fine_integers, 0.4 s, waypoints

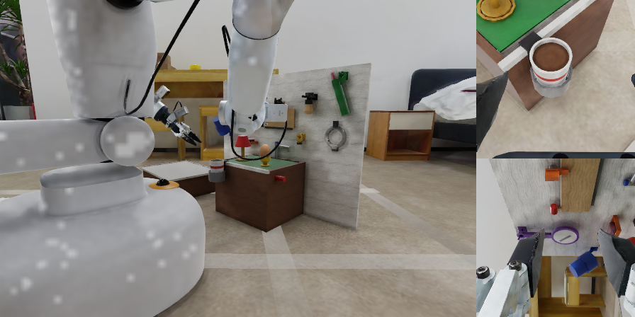R 427 -137 442, 82 57 0, 0 0 -100, 41. L 308 115 317, 58 -50 -64, -65 -76 0, 95. Camera -212 -768 448, 62 76 -18, 77 -63 0
42715,-13707,44168,-14409,7481,-7506,4099,30823,11495,31683,24432,-9133,11439,9510

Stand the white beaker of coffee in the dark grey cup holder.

done
